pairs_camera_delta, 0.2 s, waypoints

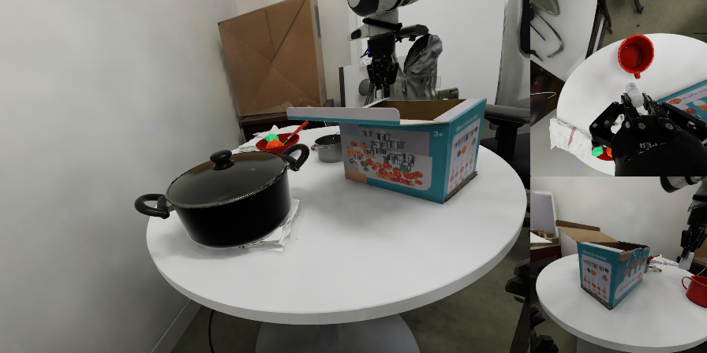R 364 -256 792, 21 89 41, 13 39 -91, 34. Camera 313, -21 -89 -40

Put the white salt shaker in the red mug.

position x=+31 y=-16 z=-12 rotation rx=-0.8 ry=-0.2 rz=-0.6 grip=-34
